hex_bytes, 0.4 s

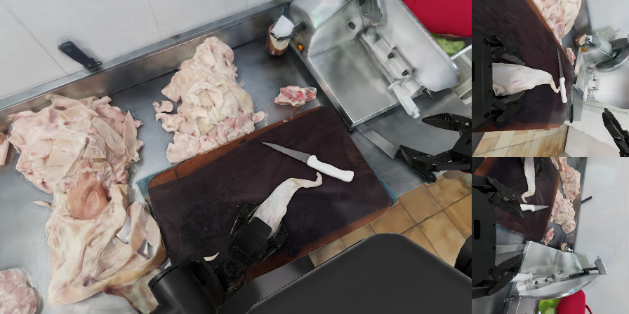R 412 622 299, -57 58 58, 70 -2 71, 95. L 95 770 125, 48 60 64, 80 0 -61, 71. Camera 807, 0 94 35, 100 0 0

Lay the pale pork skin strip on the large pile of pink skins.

8008008008008008000008707ED79B8207FC7F0AF1
